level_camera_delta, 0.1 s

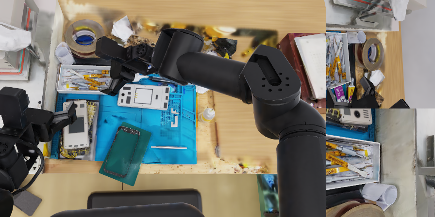R -154 789 329, -75 66 2, 2 0 100, 107. L -242 654 209, 13 56 82, 99 -2 -14, 107. Camera 852, 5 96 27, 100 -5 0

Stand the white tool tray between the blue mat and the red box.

R494509500500500500500
